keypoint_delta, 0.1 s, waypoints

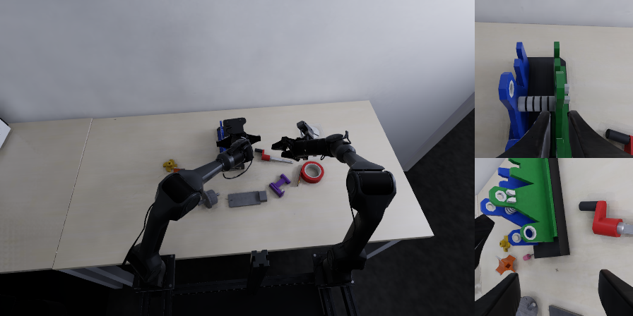R 156 857 584, -73 60 32, 64 77 1, 61. L -9 847 643, -9 65 75, 99 -2 14, 15. Camera 1005, -1 84 54, 100 1 0

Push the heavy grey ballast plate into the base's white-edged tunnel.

R489518473509521507493512416 L440463472535529463546541463
